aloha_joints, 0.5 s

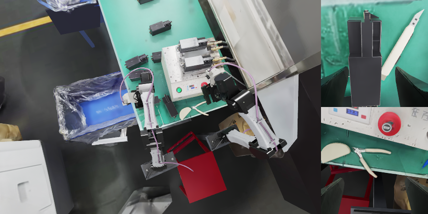R joints 12 75 87 -71 4 5, 269 -179 262, 53 4 -85, 10 -99 1, 76. L joints -14 123 109 -78 -25 -99, 410 167 101, 7 41 -91, 99 -11 3, 59. Camera 172 147 1117, 15 -6 -99, -39 -92 0
[-0.253, 2.145, 1.905, -1.365, -0.435, -1.722, 0.67, 0.214, 1.303, 1.517, -1.235, 0.071, 0.093, 0.87]

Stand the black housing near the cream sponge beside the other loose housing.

[-0.150, 2.300, 2.292, -1.446, -0.421, -1.342, 0.40, 0.542, 1.283, 1.305, -1.014, 0.303, 0.409, 0.86]
